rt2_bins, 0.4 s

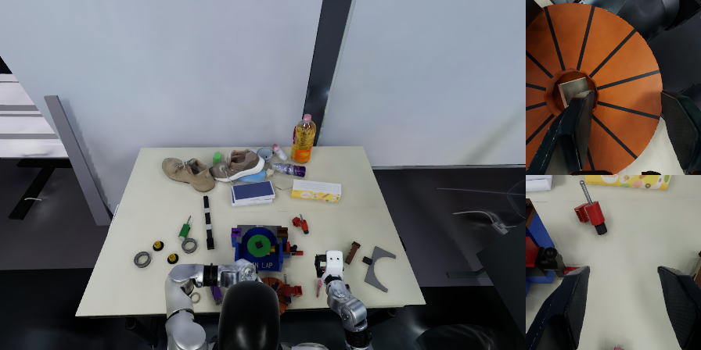R 317 -226 128, 89 9 -45, 10 -100 0, 49. L 180 -26 26, -31 -39 -87, -80 60 1, 48. Camera -84 -17 987, 66 2 -75, 7 -100 3

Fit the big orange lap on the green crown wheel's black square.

0 128 128 128 128 128 128 107 128 129 128 128 128 129 248
